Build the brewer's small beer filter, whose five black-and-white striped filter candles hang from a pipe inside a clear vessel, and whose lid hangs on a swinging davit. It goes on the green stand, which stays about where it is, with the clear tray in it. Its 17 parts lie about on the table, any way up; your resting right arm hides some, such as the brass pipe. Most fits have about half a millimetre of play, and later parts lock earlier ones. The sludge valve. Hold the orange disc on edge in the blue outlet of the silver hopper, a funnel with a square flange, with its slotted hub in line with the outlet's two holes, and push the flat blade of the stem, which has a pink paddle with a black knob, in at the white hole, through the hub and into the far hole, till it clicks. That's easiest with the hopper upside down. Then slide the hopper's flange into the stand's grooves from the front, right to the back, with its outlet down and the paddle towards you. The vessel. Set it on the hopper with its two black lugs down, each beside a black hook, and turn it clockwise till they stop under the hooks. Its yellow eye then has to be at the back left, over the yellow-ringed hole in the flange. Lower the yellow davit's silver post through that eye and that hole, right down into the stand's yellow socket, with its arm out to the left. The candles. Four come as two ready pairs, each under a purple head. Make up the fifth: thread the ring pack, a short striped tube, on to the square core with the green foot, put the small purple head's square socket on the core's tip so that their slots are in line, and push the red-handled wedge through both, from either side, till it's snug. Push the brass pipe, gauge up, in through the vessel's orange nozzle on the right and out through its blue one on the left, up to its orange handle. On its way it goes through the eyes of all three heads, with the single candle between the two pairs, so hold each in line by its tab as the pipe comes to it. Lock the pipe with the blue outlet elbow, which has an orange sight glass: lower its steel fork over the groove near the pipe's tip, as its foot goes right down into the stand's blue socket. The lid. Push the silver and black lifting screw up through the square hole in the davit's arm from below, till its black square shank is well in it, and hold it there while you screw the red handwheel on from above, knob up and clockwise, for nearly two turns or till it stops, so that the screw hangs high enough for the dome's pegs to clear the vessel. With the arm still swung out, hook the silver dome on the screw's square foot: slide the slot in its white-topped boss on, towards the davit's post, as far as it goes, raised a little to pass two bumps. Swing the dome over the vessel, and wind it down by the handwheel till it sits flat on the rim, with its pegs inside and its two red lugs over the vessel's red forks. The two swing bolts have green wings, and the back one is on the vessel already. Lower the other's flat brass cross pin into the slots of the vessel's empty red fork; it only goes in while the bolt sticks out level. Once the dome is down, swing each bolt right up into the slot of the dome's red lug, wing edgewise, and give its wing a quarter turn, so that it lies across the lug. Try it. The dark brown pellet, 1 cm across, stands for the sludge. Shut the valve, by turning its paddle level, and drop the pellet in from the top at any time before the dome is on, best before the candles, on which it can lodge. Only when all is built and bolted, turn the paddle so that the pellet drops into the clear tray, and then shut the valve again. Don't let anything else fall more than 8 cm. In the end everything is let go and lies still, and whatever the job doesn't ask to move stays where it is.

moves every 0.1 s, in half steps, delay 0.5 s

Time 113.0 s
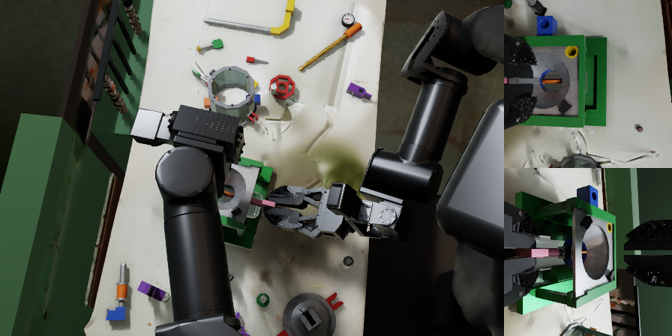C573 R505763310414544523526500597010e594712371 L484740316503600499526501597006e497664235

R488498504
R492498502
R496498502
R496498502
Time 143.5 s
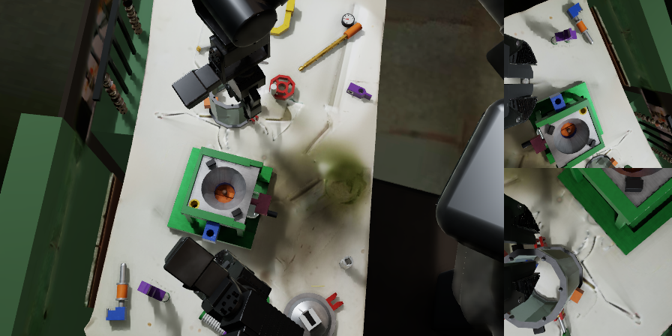C573 R493754360499600500443499582021e547642385 L482720272469588535561490578006e515649170

R498500501500500500493
R498500501500500500493
R498500501500500500493
hold
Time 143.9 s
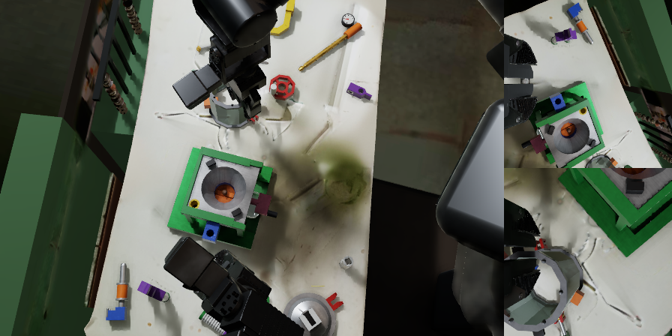C573 R494754360500600500443500582011e547643385 L482720272469588535561490578006e515649170

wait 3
R500470500 L513500491509500495500
R500440500499500503493 L527500482516500492500
R492438497 L521500480512498494500
R492438493493494508493 L525500483514498493500
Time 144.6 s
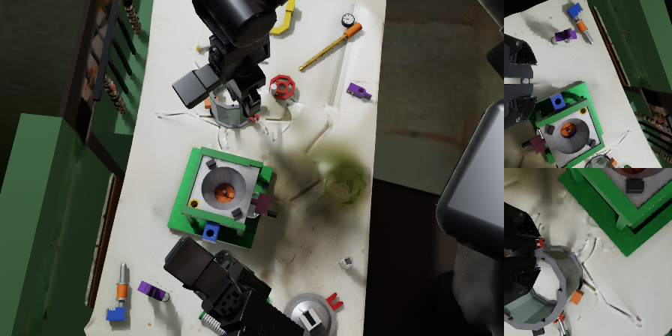C573 R494754360500600500443500582008e547642386 L482720272469588535561490578006e515649169

R501430488488490511493 L530498480519500493500
R499420489485490514493 L532500475521500492500
R496446488489494510493 L520500483512500494500
R500446487489492510493 L522502482512498494500
R504434482484488513493 L530500480519500493500
